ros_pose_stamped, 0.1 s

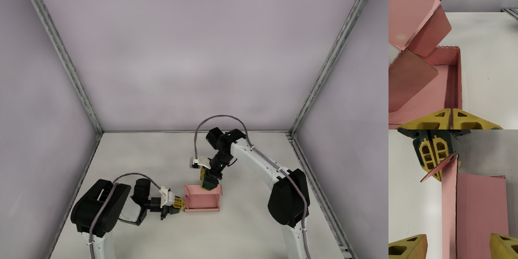R 327 -3 152, -25 51 -82, 96 0 -29, 46. L 275 78 61, 4 -98 -18, -100 -4 -1, 0. Camera -73 42 861, 70 -2 -71, -1 -100 1
right_pose: {position: {x: 0.3273, y: -0.0032, z: 0.1524}, orientation: {x: -0.702, y: -0.646, z: -0.085, w: 0.287}}
right_gripper: {position: 0.0457}
left_pose: {position: {x: 0.2750, y: 0.0782, z: 0.0606}, orientation: {x: 0.554, y: -0.534, z: 0.462, w: 0.441}}
left_gripper: {position: 0.0000}

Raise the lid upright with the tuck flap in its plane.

right_pose: {position: {x: 0.3154, y: -0.0017, z: 0.1578}, orientation: {x: -0.697, y: -0.641, z: -0.105, w: 0.305}}
right_gripper: {position: 0.0484}
left_pose: {position: {x: 0.2849, y: 0.0768, z: 0.0579}, orientation: {x: 0.557, y: -0.529, z: 0.457, w: 0.448}}
